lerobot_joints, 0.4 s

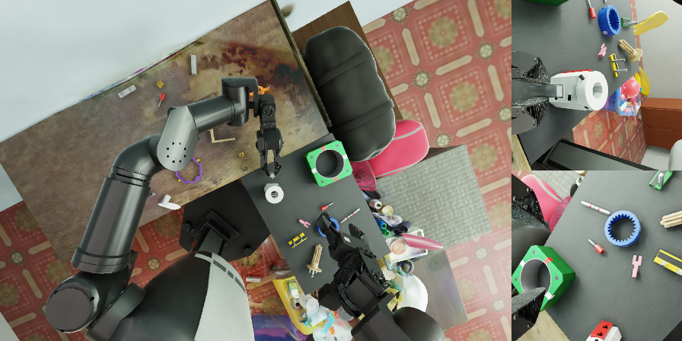R joints 37 -140 -40 -119 18 -32 45, 421 -156 195, 28 5 -96, -28 96 -3, 78. L joints 100 154 52 -48 70 -45 -83, 387 70 51, -58 -65 -50, -74 67 -1, 17. Camera 416 173 819, -8 -7 -99, 66 -75 0
{"right_j1.pos": 37.3, "right_j2.pos": -139.5, "right_j3.pos": -40.4, "right_j4.pos": -118.6, "right_j5.pos": 17.7, "right_j6.pos": -32.4, "right_j7.pos": 44.7, "right_grip.pos": 84, "left_j1.pos": 100.1, "left_j2.pos": 153.9, "left_j3.pos": 51.8, "left_j4.pos": -47.8, "left_j5.pos": 70.1, "left_j6.pos": -45.5, "left_j7.pos": -83.3, "left_grip.pos": 19}

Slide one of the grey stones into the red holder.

{"right_j1.pos": 39.3, "right_j2.pos": -142.7, "right_j3.pos": -42.6, "right_j4.pos": -119.0, "right_j5.pos": 19.5, "right_j6.pos": -32.9, "right_j7.pos": 42.7, "right_grip.pos": 84, "left_j1.pos": 99.1, "left_j2.pos": 154.6, "left_j3.pos": 48.9, "left_j4.pos": -47.7, "left_j5.pos": 72.2, "left_j6.pos": -46.6, "left_j7.pos": -82.9, "left_grip.pos": 0}
